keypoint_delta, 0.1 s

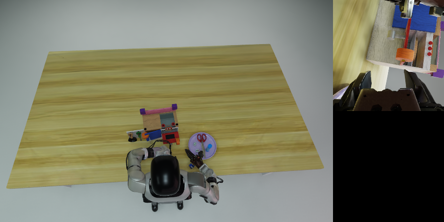R 120 1212 333, -63 16 76, -19 -98 4, 47. L 26 1272 247, 31 87 -38, 76 1 64, 23. Camera 1299, -1 89 46, 100 1 0

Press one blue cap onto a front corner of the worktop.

R500500500501505500499496501 L500499500482500485518501515
